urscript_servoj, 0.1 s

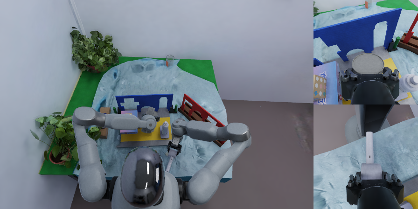R joints 25 48 -92 106 1 13 -63, 315 -155 71, -24 8 -97, 32 95 0, 56. L joints -27 -64 82 -104 -137 5 -66, 555 6 190, 61 -4 -79, -18 -98 -9, 81. Camera -132 -40 1397, 55 1 -84, 2 -100 1
servoj([0.4404, 0.8429, -1.6075, 1.8579, 0.0163, 0.2232, -1.0910]) # right
rq_move(114) # right
servoj([-0.4705, -1.1257, 1.4339, -1.8170, -2.3932, 0.0942, -1.1531]) # left
rq_move(51) # left

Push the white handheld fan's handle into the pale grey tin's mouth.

servoj([0.4008, 0.7978, -1.5498, 1.8905, 0.0624, 0.0680, -1.1022]) # right
rq_move(129) # right
servoj([-0.4595, -1.2069, 1.3915, -1.7110, -2.5503, 0.1295, -1.2727]) # left
rq_move(68) # left
